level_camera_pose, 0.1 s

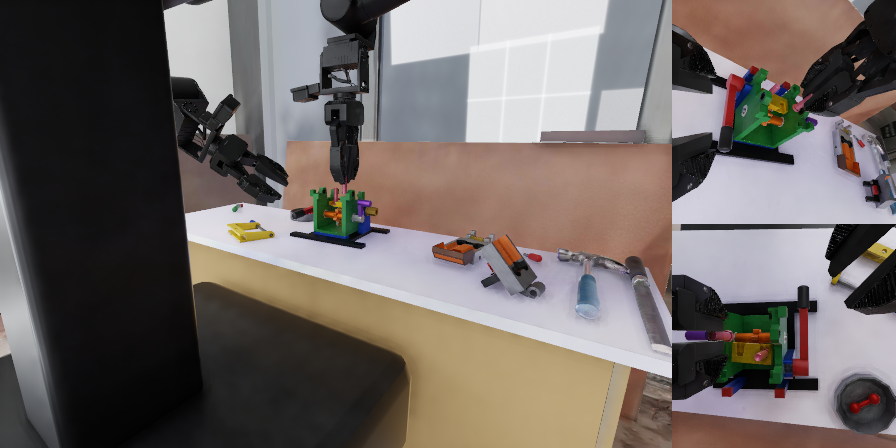R 20 91 781, 0 100 1, 52 -1 85, 10. L -129 120 803, 81 58 13, -20 47 -86, 40. Camera 231, 0 25 97, 100 0 0
R505523445500600501552499585010 L468530451581558513480547414040

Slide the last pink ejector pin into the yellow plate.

R504524445500600501552499585000 L468530451581558513480547414041
